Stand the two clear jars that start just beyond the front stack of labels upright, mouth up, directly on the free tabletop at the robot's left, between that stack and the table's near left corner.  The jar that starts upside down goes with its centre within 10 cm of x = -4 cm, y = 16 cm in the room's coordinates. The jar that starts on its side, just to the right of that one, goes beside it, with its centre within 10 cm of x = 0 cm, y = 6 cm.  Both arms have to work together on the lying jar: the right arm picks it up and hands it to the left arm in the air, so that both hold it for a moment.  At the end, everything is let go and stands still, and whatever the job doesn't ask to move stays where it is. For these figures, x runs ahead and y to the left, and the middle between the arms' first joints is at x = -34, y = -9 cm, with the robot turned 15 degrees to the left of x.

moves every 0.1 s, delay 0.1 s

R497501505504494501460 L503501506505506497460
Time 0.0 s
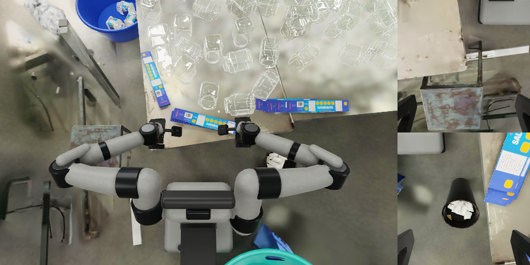C572 R545779331502600502501498600089e597691276 L451780329500600499501499400089e396692277

R494502509509487503460 L509500514510513494460
R492505515511484503460 L510503522512515493460
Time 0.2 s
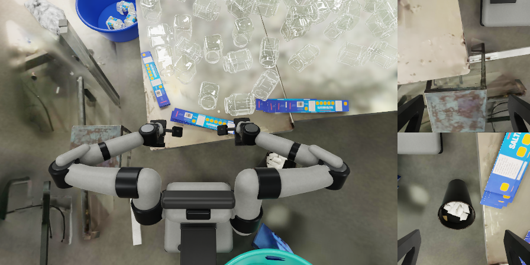C572 R543780333500600506495494600066e597691275 L453780330503600503495503400065e396692276

R491507519510485503460 L513504527512515493460
R490507523511485503460e496498505 L514504532513515493461e503500506
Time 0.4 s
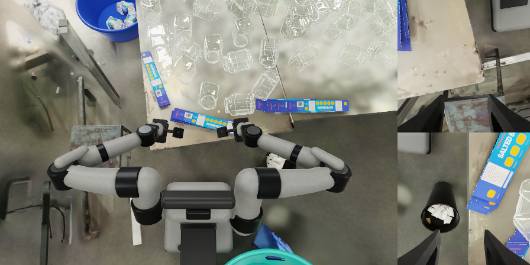C572 R542781336497599513484486598032e597691274 L455781334509599509484511402031e395692275

R487508523511485504475e495499507 L517504532513515492477e505501509
R486504525512484504495 L521502531513516492500
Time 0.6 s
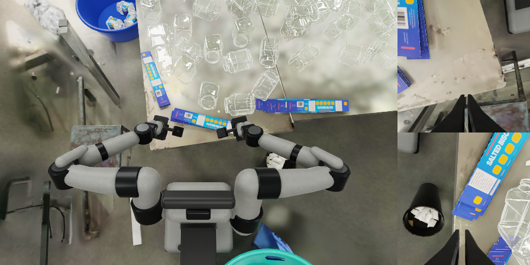C572 R541784339493598519475480595003e597691275 L457784340515598516475519405002e396693276

R486502529513484503500 L522501532513516492500
R488505525511485503500 L521502533513516492500
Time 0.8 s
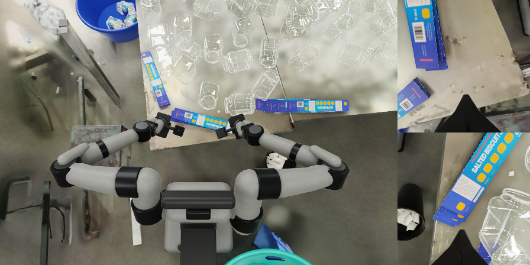C572 R539784343489596525467473591000e596691276 L460784344520596520468526409000e396694277

R487507523510484504500 L521506529512516492500
R487507524511484504500 L523505529512516492500
